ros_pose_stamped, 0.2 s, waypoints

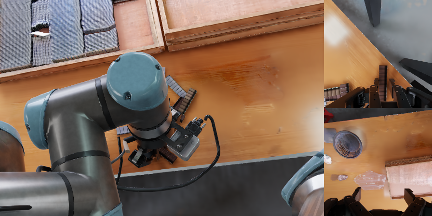R 374 -361 412, 48 1 -88, -2 100 0, 88. L 216 81 15, 0 0 -100, -81 59 1, 27. Camera 7 5 713, 39 10 -91, 4 -100 -9
right_pose: {position: {x: 0.3738, y: -0.3611, z: 0.4118}, orientation: {x: -0.010, y: 0.969, z: 0.001, w: 0.247}}
right_gripper: {position: 0.0876}
left_pose: {position: {x: 0.2156, y: 0.0808, z: 0.0150}, orientation: {x: 0.455, y: -0.890, z: -0.003, w: 0.001}}
left_gripper: {position: 0.0265}

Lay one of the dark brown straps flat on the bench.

left_pose: {position: {x: 0.2159, y: 0.0793, z: 0.0142}, orientation: {x: 0.455, y: -0.890, z: -0.002, w: 0.001}}
left_gripper: {position: 0.0260}
